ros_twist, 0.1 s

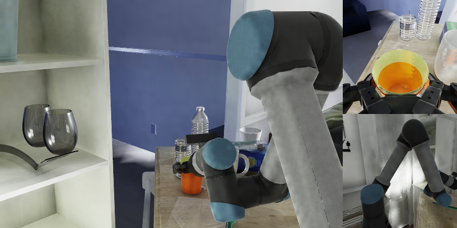R 601 -243 72, 66 -56 -50, -64 -77 1, 73. Camera 22 606 501, 60 -77 -24, -79 -61 0

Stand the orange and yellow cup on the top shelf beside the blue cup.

twist: {linear: {x: -0.006, y: 0.009, z: 0.081}, angular: {x: 0.00, y: 0.00, z: 0.00}}
gripper: {position: 0.033}
